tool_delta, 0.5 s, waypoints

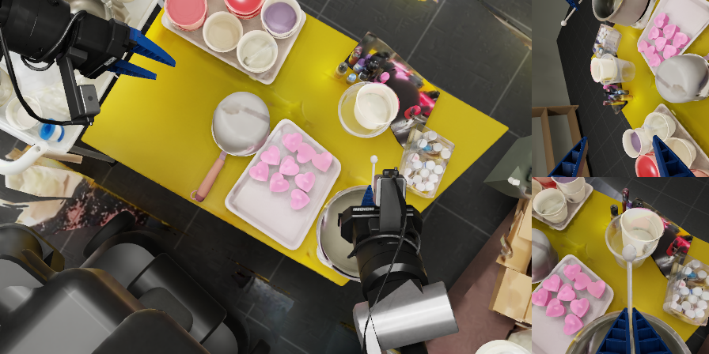R 171 1063 19, -1 80 61, 100 0 3, 3. L -163 983 206, 79 58 -22, -61 77 -19, 53. Camera 1287, 0 100 4, 100 0 0

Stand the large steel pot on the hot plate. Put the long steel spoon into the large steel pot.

R453496550500499500497 L499500500500500500501
